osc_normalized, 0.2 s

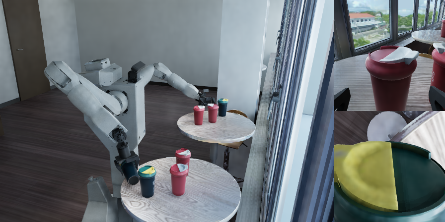R 227 -524 43, 20 3 -98, 82 54 18, 78. L 569 457 112, 45 -89 2, -89 -45 -1, 89. Base. Head 0 32. Camera 701 -1801 871, -20 92 -34, 98 21 0

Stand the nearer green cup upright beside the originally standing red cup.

[-0.012, 0.024, 0.027, 0.049, 0.008, -0.048, -0.28, 0.000, 0.000, 0.000, 0.000, 0.000, 0.000, -1.00, 0.000, 0.000, 0.000, 0.000, 0.000]
